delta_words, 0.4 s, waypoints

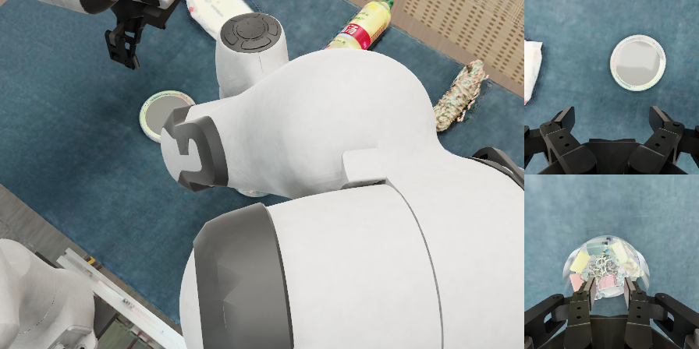R -12 839 407, 0 100 -1, 78 -1 -62, 34. L -192 770 588, 0 100 0, -43 0 -90, 85. Camera 902, 0 91 41, 100 0 0

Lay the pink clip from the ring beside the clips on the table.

R left 1 down 6 away 5 ccw 4 close 1 L right 0 close 1
